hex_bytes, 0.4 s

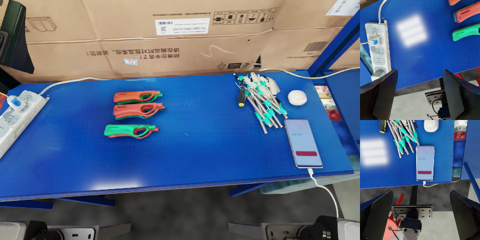R 357 238 220, 1 87 50, 100 -1 0, 87. L -320 276 266, 7 90 42, 95 7 -31, 68. Camera 557, 0 89 45, 100 0 0

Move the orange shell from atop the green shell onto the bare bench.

80080080080080080000092B8E9A6E6E37A1B1B4D8
